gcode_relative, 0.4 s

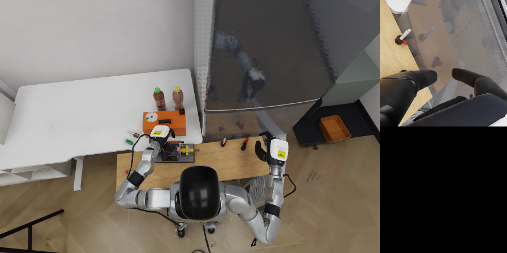R 283 -313 221, 77 38 -52, 64 -35 69, 23, tips -19 104 186, -19 140 195, -18 101 111, -37 101 107, -57 105 101. L 333 109 108, 8 -52 -85, 99 -3 11, 36, tips 10 96 192, 12 148 197, 12 102 112, 31 108 109, 50 113 101. Camera -112 24 1120, 46 -1 -89, -3 -100 -1

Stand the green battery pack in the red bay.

T1 G91 G1 X0.0 Y0.0 Z0.0 A0.0 B0.0 C0.0 S27.6
T2 G91 G1 X-0.2 Y0.3 Z0.4 A-0.1 B0.1 C0.0 S44.3
